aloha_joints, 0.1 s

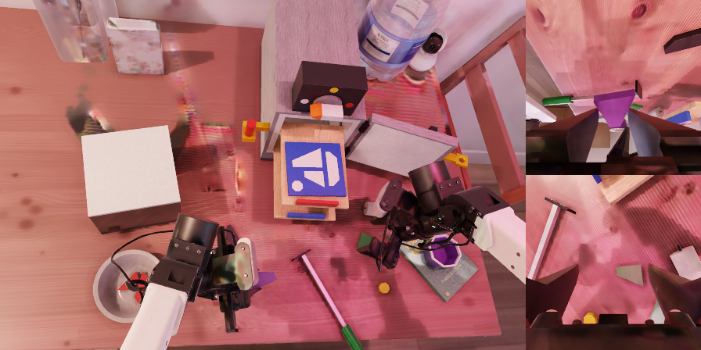R joints 15 106 76 -49 -21 -35, 344 -141 69, 5 38 -92, 80 -57 -19, 74. L joints -18 89 51 -29 41 60, 267 96 89, 4 -71 -71, 100 7 -1, 31. Camera 147 201 847, 38 -16 -91, -6 -99 15
[-0.319, 1.559, 0.882, -0.515, 0.714, 1.045, 0.35, 0.268, 1.856, 1.320, -0.851, -0.358, -0.603, 0.84]

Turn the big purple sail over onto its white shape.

[-0.291, 1.571, 0.869, -0.360, 0.905, 0.961, 0.32, 0.233, 1.836, 1.295, -0.842, -0.510, -0.487, 0.85]
